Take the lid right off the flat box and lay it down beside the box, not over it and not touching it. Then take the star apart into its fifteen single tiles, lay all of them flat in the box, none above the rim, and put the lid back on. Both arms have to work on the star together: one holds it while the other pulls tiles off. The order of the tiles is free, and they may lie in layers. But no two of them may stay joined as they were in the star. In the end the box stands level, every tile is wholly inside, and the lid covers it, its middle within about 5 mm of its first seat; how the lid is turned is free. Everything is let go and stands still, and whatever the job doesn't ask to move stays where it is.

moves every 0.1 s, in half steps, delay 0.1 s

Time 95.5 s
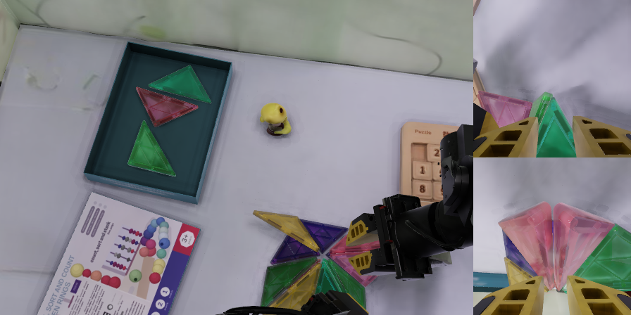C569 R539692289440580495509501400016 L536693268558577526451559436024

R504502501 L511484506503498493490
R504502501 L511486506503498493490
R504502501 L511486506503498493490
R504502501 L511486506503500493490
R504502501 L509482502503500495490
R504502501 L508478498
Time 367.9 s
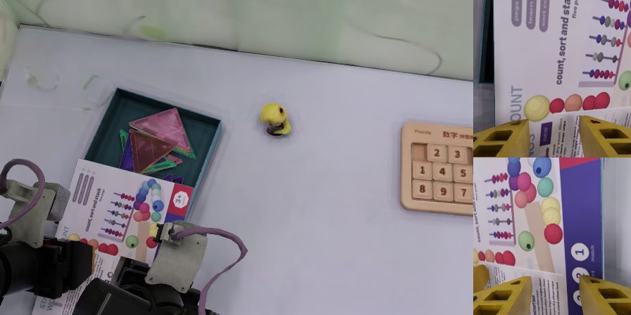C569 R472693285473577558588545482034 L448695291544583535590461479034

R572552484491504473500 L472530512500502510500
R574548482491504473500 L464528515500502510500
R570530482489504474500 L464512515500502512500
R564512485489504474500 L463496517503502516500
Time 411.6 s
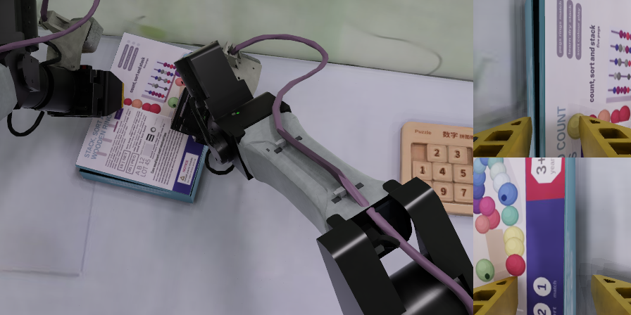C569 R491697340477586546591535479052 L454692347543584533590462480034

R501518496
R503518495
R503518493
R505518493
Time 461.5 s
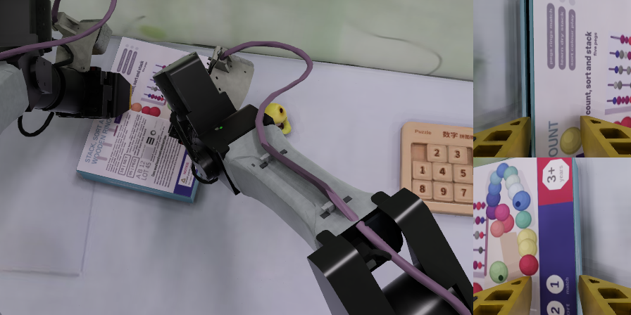C569 R490694340485583554592531477034 L456693347539586533592466480035

R496494503
R496494503
R496496503
R496496503
R496496503
R496496503
R496496503
R496496503
R496496503
R496496503
R496496501
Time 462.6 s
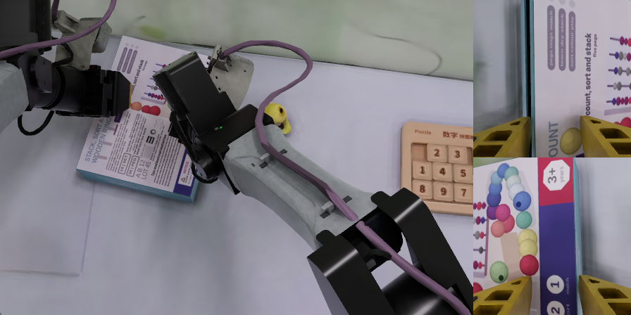C569 R490694340485582555592532478034 L456693347539586534592466480035

R496496501
L502500498
R501502494 L503502495
R503504493 L505502495
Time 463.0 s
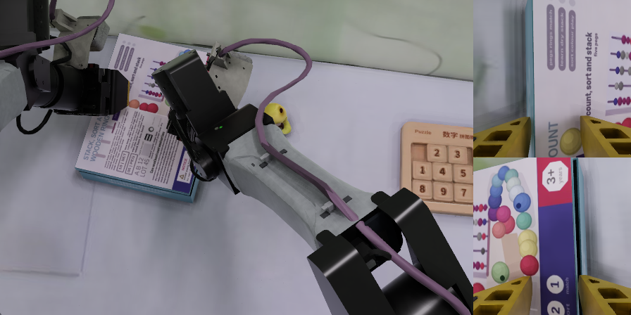C569 R489693341484581556592533478034 L455693348538586535592467481035

R503504493 L505502495
R505504493 L507502495
R509504492 L509502494
R509504492 L509504494
R509504492 L509506494
R509504492 L509506494
R509504492 L509506494
R509504492 L509506494
R509506492 L509506494
R509502494 L509506494
R507500497 L507506495
R506500497 L503504495
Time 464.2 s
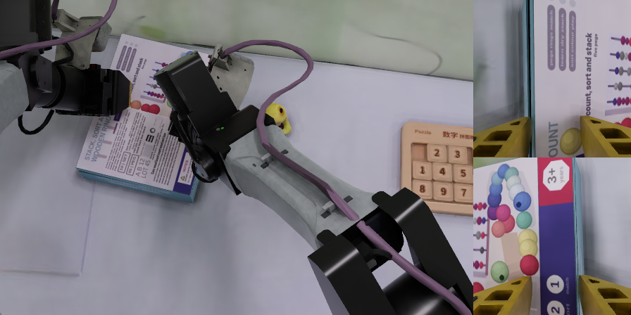C569 R490694341484582555592533478034 L456693348539585535592467480035

L501502496
hold
hold
hold
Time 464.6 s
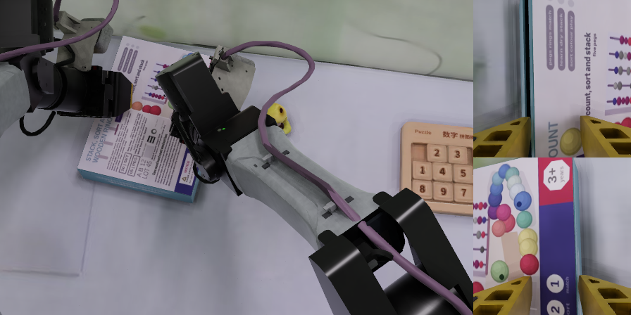C569 R490694340484582555592532478034 L456693347539585534592466480035

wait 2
R500498502 L498500502
R501498504 L499500504
R501498504 L497500505
R503498504 L495500505
R505498503 L491500506
R504498501 L489500506
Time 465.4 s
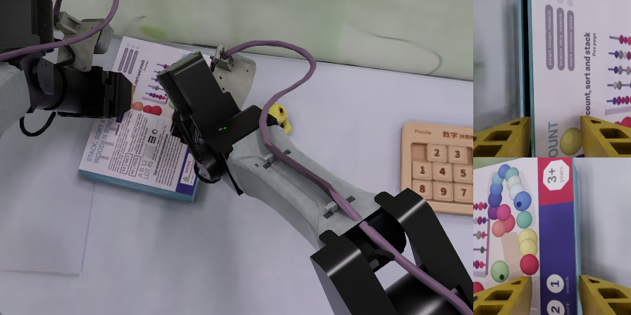C569 R490694340484582555592532478034 L456693347540585534592466480035

R506498501 L485500507
R508500500 L481500508
R512498500 L476498511
R512498500 L472496512
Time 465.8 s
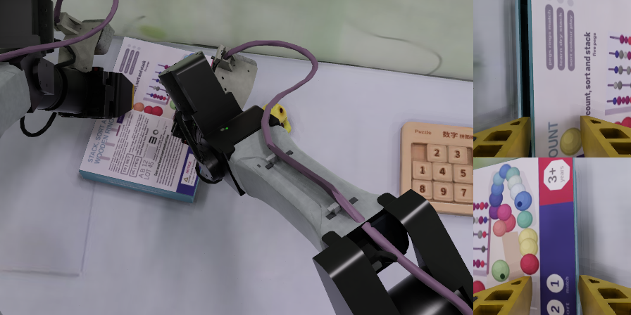C569 R491694339483582554592533479034 L457694347541585533591464480035

R511498502 L472496512
R511500504 L474496511
R511504504 L476498511
R511506504 L478498512501500506500
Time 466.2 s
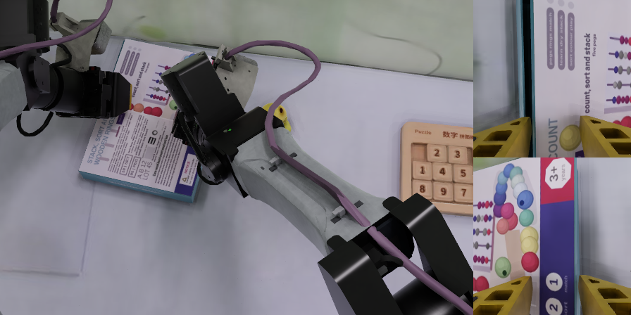C569 R491693339482582554592534480034 L456693347542585533591463480035

R511506504 L476498513501500506500
R509506504 L476498513501500506500
R509506504 L479498508503498506500
R507504505 L487498505
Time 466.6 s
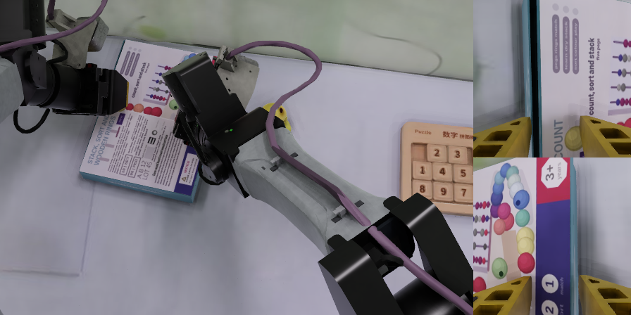C569 R491693339482582554592534480034 L455693348542585533591463479035

R507504503 L492500502
R505504503 L494500501
R504504501 L494500501
R502504500 L496498503
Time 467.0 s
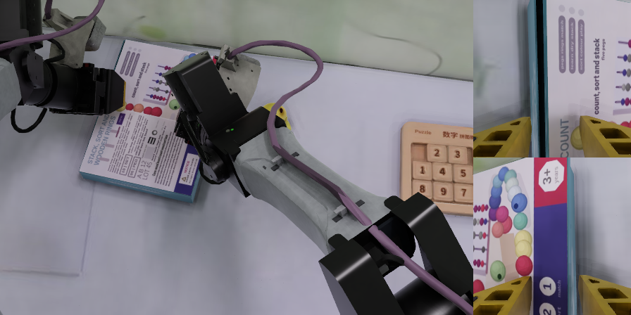C569 R492693340483582555592533479034 L454693348541585533591464479035

R502504500
R500504500
R500504500
R500504498
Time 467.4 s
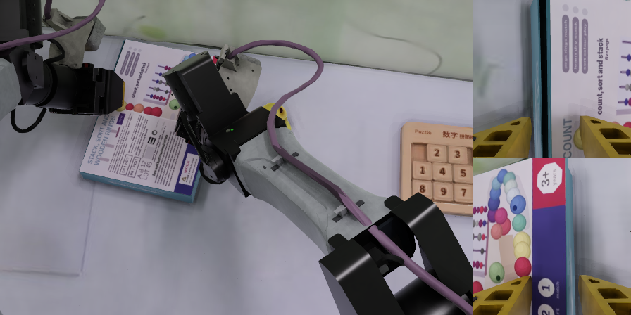C569 R492693340484582555592533479034 L453694348540585533591465479035

R500504500
R500504500
R500504498
R500504500
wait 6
R498506498 L500500500
R496510501 L500502500
R494512501 L500506500
R494512501 L500508498
R494510501 L500510498
R494508501 L501512496
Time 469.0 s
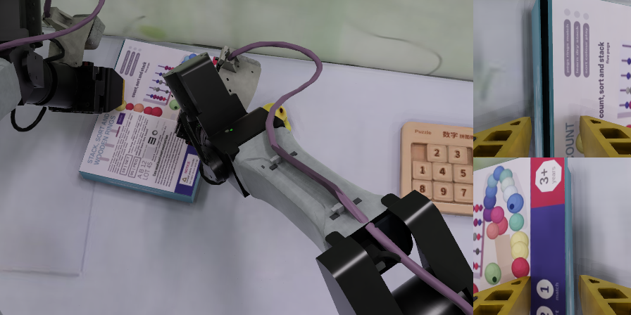C569 R492694340484582555592532479034 L453693349540585534592466479035

R494506501 L501512494
R494506501 L500514492
R496506499 L500514492
R496506499 L500514490
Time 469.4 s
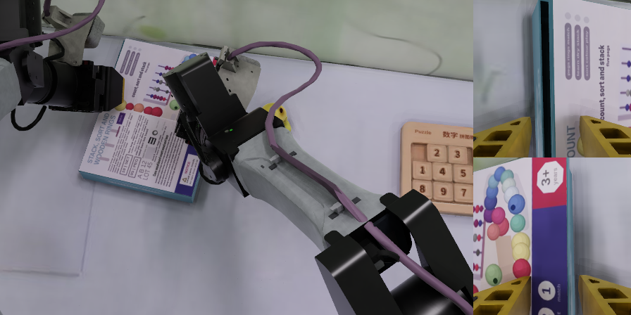C569 R492694340484582555592533479034 L453693350540585535592466479035

R498504498 L500514490
L500514492
L501510494
L501506496
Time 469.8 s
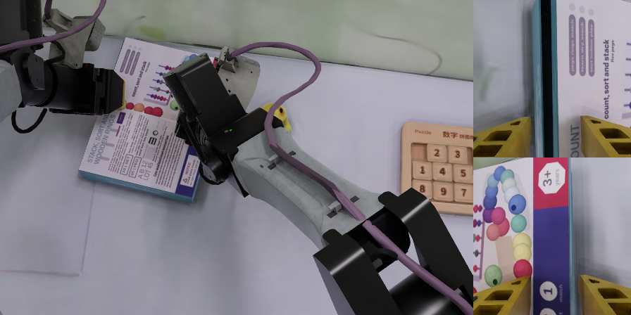C569 R492695340484582555592533479034 L453694349540585534592466479035

L502506498
L500504498
hold
hold
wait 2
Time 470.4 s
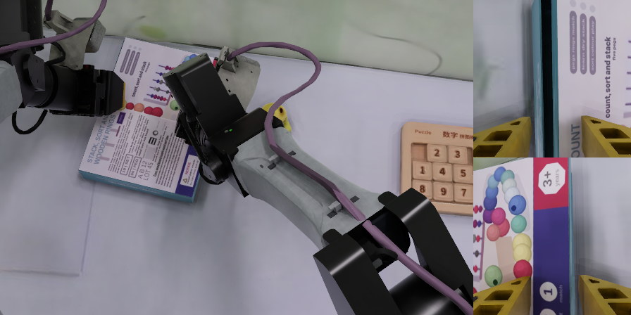C569 R492695340484582555592533479034 L453694348540585534592465479035

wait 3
R500502500 L502502500
R500504500 L502506500
R500506500 L502508500
R500508500 L502508500
R502508498 L502508500
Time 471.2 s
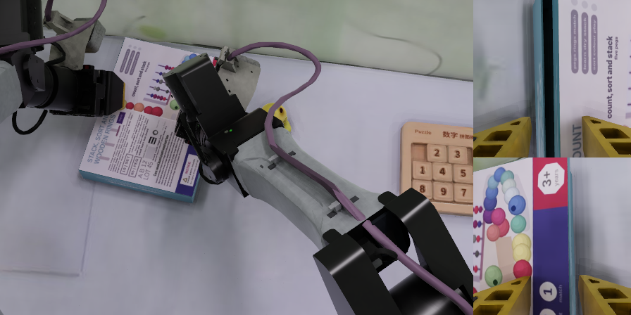C569 R492695340484582556592533479034 L453695349540585534592465479035

R502510498 L502506498
R501510496 L502506498
R501510496 L501506496
R501510496 L501506496
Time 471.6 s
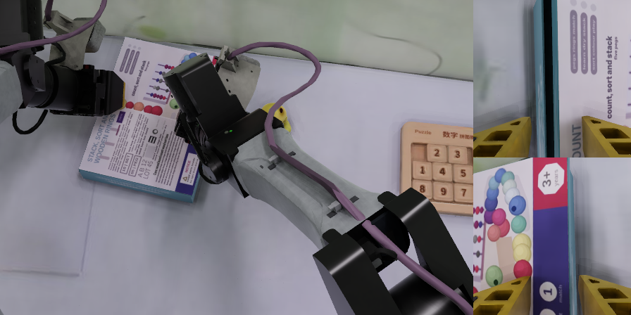C569 R491695341484581556592533479034 L453695349540585534592466479035

R501510496 L501506496
R501510494 L501506496
R501510494 L503506495
R503510493 L503506495
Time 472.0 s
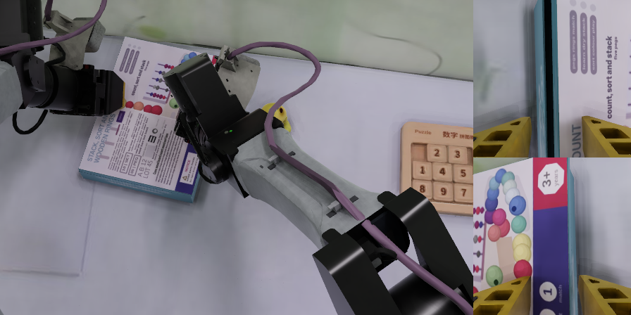C569 R491695341483581556592534479034 L453695349540585535591465479035

R503508493 L503506495
R503508493 L501506496
R501508494 L501504496
R503508493 L501504496
R503508493 L501504496
R503508493 L501504496
R501508494 L501504496
R503508493 L501504496
R503508493 L499504496
R503508493 L499504496
R501506496 L498502498
R500504498 L498502500
R498504500 L496502501
R496504501 L496502501
R496504501 L496500501
R498506498 L496498501
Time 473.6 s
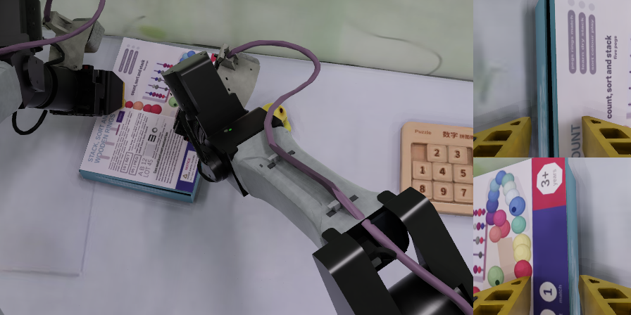C569 R491694342483581557592534479034 L453696349541585534591464480035

R497504496 L496496503
R497498496 L496498503
R497498496 L496498503
R497498496 L496498503
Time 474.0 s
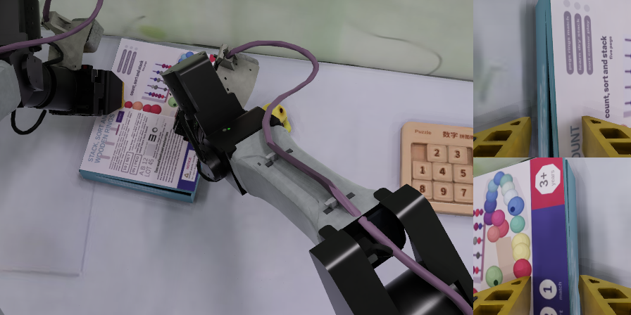C569 R491695342484581556592534478034 L453696349541585534591464480035

L496498503
L496498503
L498498502
L498498502
